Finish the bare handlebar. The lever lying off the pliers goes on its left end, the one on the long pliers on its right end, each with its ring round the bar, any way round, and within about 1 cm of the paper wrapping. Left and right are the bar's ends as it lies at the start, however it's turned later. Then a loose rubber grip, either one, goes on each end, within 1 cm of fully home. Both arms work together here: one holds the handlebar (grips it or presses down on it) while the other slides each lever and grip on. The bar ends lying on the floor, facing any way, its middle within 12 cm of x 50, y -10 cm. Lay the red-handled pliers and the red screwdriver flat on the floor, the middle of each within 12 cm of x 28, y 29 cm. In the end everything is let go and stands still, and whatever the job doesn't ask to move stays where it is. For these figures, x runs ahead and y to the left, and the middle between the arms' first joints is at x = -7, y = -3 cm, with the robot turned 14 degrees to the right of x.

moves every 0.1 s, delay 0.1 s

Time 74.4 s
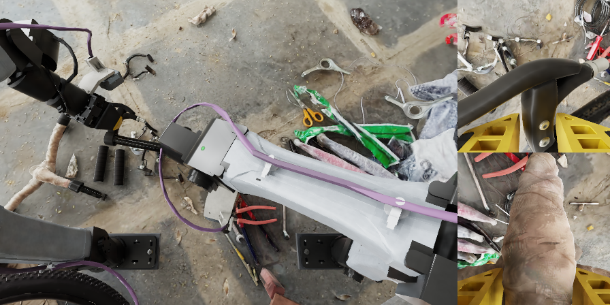C575 R503633272513599505404511524045 L434628303538592495581464454023

L509489489496505496490
L508490490496504496490
L506490491496503497490
R502502501 L505492491496502498490
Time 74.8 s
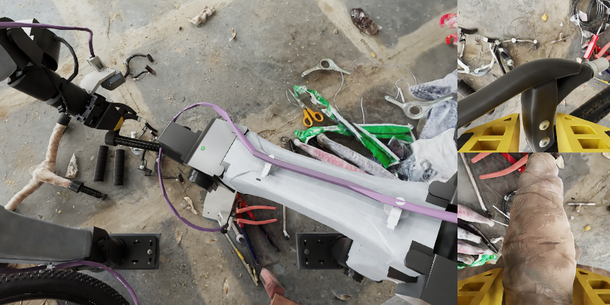C575 R501633272511599506403509524045 L435627303540591494579462452023

R504501499 L503495491497501498490
R506501498499500496490 L502497492497501499490
R506501498499500496490 L501498493
R507501499499501496490 L500498494
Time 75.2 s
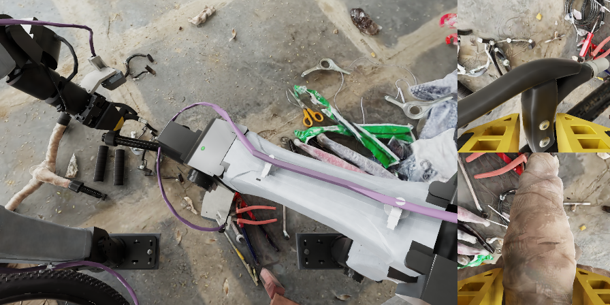C575 R501633272509599506403508523045 L436626302541591492578461451023

R507502499499501496490 L500498495
R507502499499501496490 L500498496
R507503499500501496490 L500499497
R506503499500501497490 L500499497
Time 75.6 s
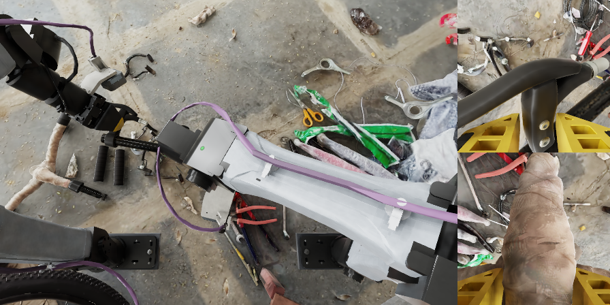C575 R501632272510599506403508522045 L436626301541591491578460451023

R506503499500501497490 L500499497
R506503499500501497490 L500499497
R506503499500501497490 L500499498
R506503499500501497490 L500499498
R506503500500501497490
R505503500
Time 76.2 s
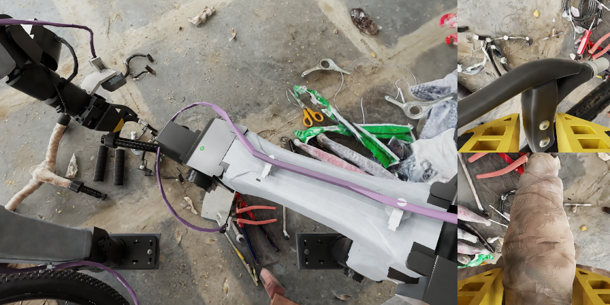C575 R501632272510599505403509522045 L436625301541591490578459452023

R505503500
R504503500
R504503500 L507504502500499498490
R504503500 L514509504500499495490
R504503500 L521510502500499495490
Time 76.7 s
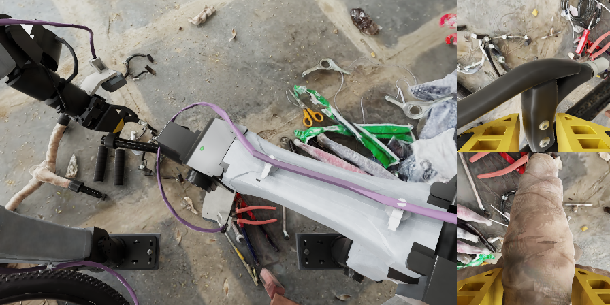C575 R502632272512599506403510523044 L437625301542590490577459451023

R503503500 L528510500500499496490
R501503500 L536511497499498496490
R498503501 L540509497500498497490
R495502502 L541507497502497497490
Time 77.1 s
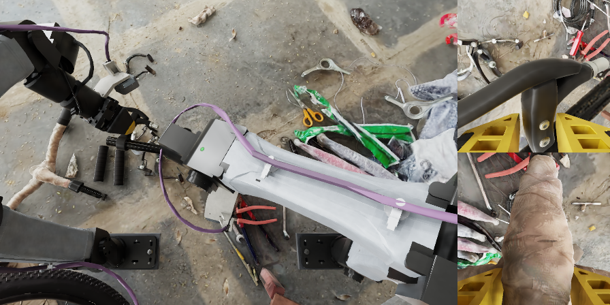C575 R504633271516599505404514524044 L446629299542589486576456451023

R492502503500499503490 L542504498503496497490
R490501504501499505490 L531501501504496497490
R489501504501498505490 L530500502504496497490
R488500504501498505490 L528501502504496496490
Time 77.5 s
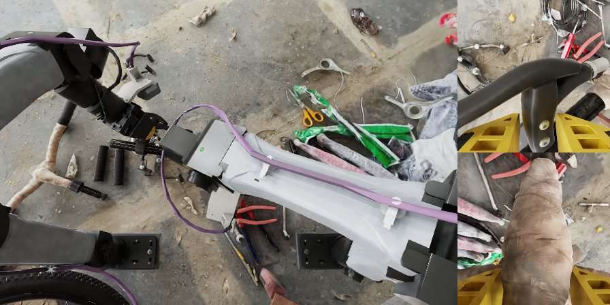C575 R505633271517598505404515525044 L454629297542589485576456452023

R489500504501498505490 L529502502504497497490
R490500503501499505490 L522502503505497497490
R491499503501499505490 L521501504505497496490
R491499503501499504490 L520501504505497496490
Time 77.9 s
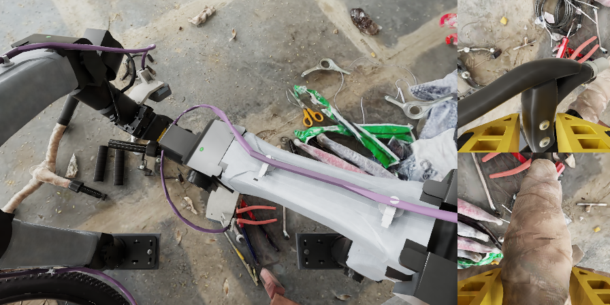C575 R504633272516599505404514524044 L460629296542590486577456454023

R493499502500499504490 L520502504505498496490
R494498501 L520502504505499496490
R496498501 L519502505505499496490
R496498500 L519502505505499496490
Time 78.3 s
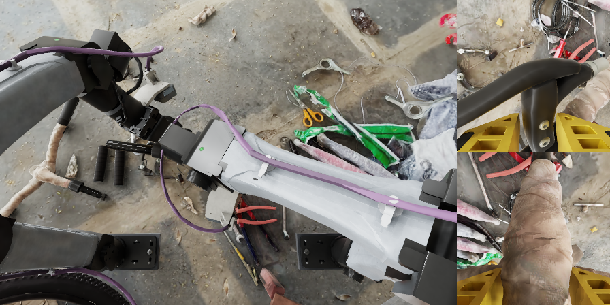C575 R504634272515599505404514523044 L463630296542590486578457454023

R496498500 L519502505506499496490
R497498500 L517502505506499496490
R497498500 L514502505506499496490
R499497500 L511502507506499496490
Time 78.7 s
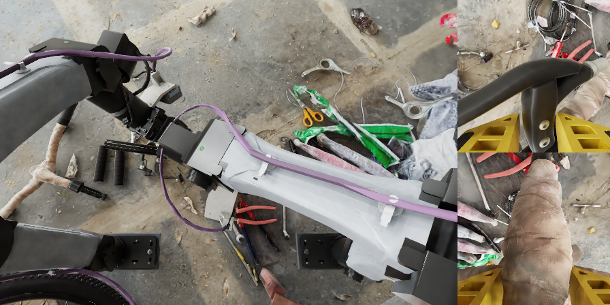C575 R503634272514599504403513523044 L465630295542590486578456455023

R499498500 L511501507506500496490
R499498500 L511501507506500496490
R499498500 L511501507506500496490
R498498501 L510501507506500496490
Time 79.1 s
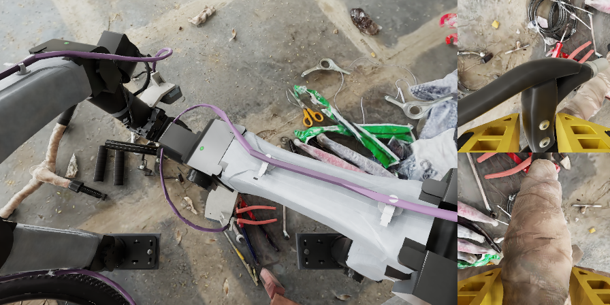C575 R503634272515599504404514523044 L465630295542590487578457454023

R497498501 L509500508505500496490
R496498501 L508500508505500496490
R496498502 L507500508504500496490
R496498501 L507500507504500496490
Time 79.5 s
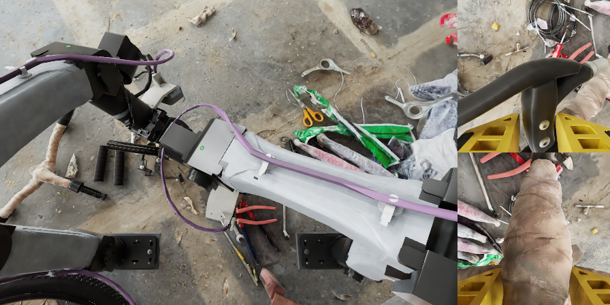C575 R504634271515599504404514523044 L466630295542590488578457454023

R496498501 L507500507504500496490
R495498501 L507500507504500497490
R495498501 L506500507503500497490
R495498501 L506500507503500497490
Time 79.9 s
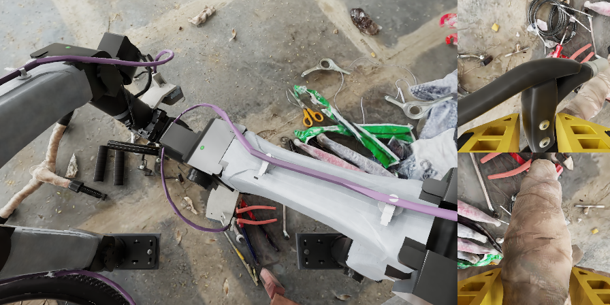C575 R504634271516599504404514523044 L466630295543590488578457454023

R495498502 L506500507503500497490
R495498501 L506500507503501497533
R495498501 L506500507503501497533
R496498501 L505500507503501497526
R503498497 L501501508503500499500
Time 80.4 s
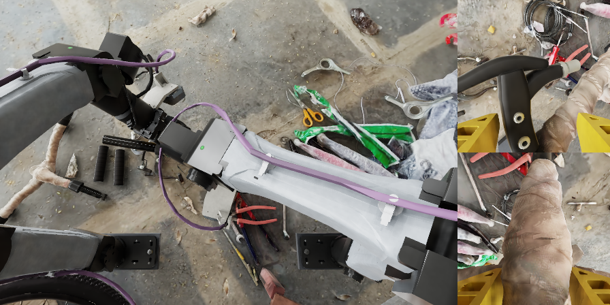C575 R502634273512599505404510525044 L467630295544589488577456454055

R504498497499498498490 L501501506
R504498497499498498490 L500501506
R505497497499498498490 L490484507
R504498498 L480467508
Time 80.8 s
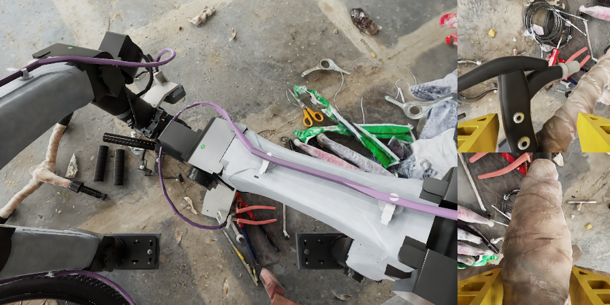C575 R502634273511599506404509526044 L467629296545588489576455453055

R503498498 L469466515501498501500
R505499497499499497490 L459471517500496503500
R510500495498499495490 L462487507498498505500
R511500494498500495490 L461503505495497507500
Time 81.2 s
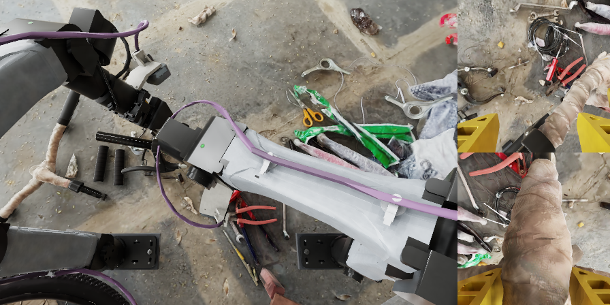C575 R500633274509599507403507524044 L459620303549587496578455456055

R511500494498501495490 L459513508494497508500
R510500495498501496490 L454518515494495509500
R508500496499501497490 L449520517495494510500
R505500497 L449521516496494511500
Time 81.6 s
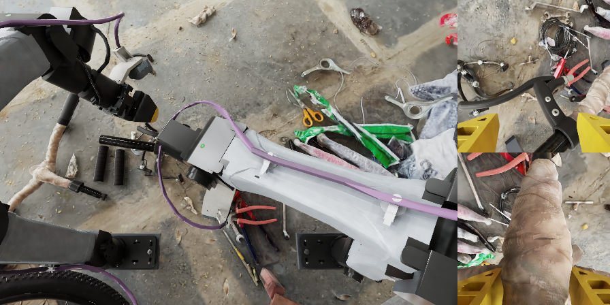C575 R502633273511599505403510523044 L451624307549587496581453464055

R504501498 L449522514497495512500
R503501499 L448525513497495513500
R502502500 L446528514498495513500
R502502500 L446529514498494513500
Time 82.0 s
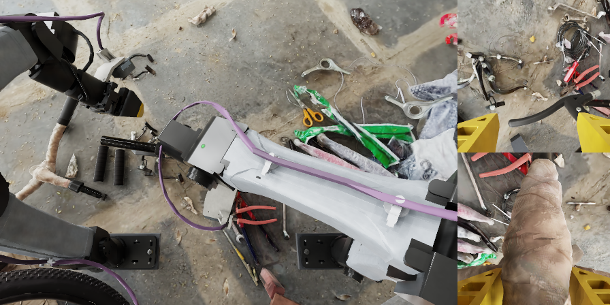C575 R502633273512599505403510523044 L439631311547588497585454475055

R502502500 L445531512499494513500
R502502500 L445532510499494514500
R502502500 L447532508499495514500
R502502500 L449536502497494514500
